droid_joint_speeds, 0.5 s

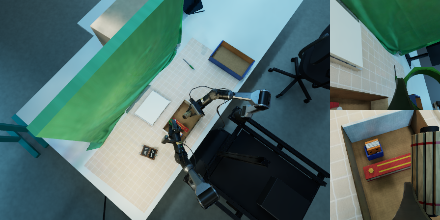R joints 24 94 -62 52 44 -83, 309 -32 156, 18 67 -72, 96 -28 -2, 36. L joints -21 80 -35 36 -34 -91, 360 110 209, 77 -59 -24, -8 -45 89, 46. Camera 319 238 1218, 13 -16 -98, -78 -63 0

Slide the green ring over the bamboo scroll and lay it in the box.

[0.00, 0.00, 0.00, 0.00, 0.00, 0.00, 1.00, -0.15, 0.07, -0.01, -0.04, -0.01, 0.03, 0.99]
